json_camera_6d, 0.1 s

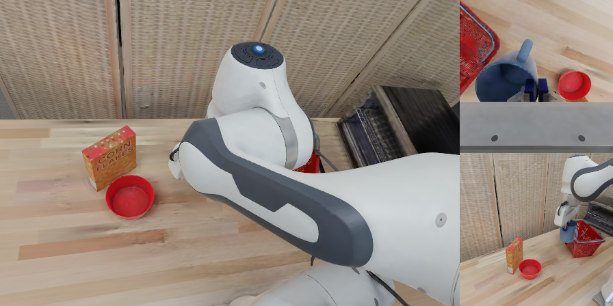R -33 32 643, -23 54 81, -82 34 -46, 5. Camera 806, 24 -54 -81
{"arm": {"position": [-0.033, 0.032, 0.643], "rotation": [0.523, 0.772, -0.362, -0.821, 0.344, -0.455], "gripper": 0.005}}

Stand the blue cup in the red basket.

{"arm": {"position": [-0.004, 0.022, 0.656], "rotation": [0.599, 0.737, -0.313, -0.765, 0.410, -0.497], "gripper": 0.000}}
